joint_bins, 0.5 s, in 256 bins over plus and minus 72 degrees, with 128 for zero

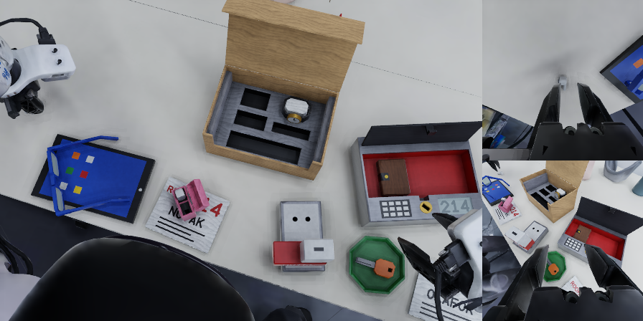R joints 7 -73 -25 -18 47 35 55, 249 -218 129, 48 62 -62, 78 -62 -2, 51. L joints -64 76 -64 38 -15 30 -68, 275 372 36, 6 5 -100, -74 -67 -7, 23. Camera 96 -36 669, 29 10 -95, 33 -94 0

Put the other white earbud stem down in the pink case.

128 128 128 128 128 128 128 158 126 122 126 141 131 122 127 74
